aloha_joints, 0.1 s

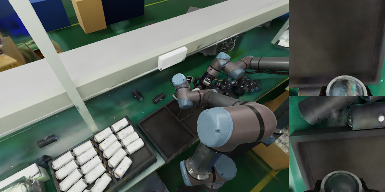R joints 91 -84 119 -125 -62 -88, 461 -4 137, 0 47 -88, -100 0 0, 53. L joints 65 -83 124 -145 -118 62, 460 64 140, 0 -54 -84, 100 0 0, 53. Camera 48 709 1030, 52 -32 -79, -52 -85 0
[1.134, -1.457, 2.162, -2.538, -2.063, 1.077, 0.60, 1.590, -1.471, 2.076, -2.179, -1.088, -1.543, 0.60]

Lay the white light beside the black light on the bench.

[1.134, -1.457, 2.162, -2.538, -2.063, 1.077, 1.00, 1.590, -1.472, 2.076, -2.179, -1.088, -1.543, 0.14]
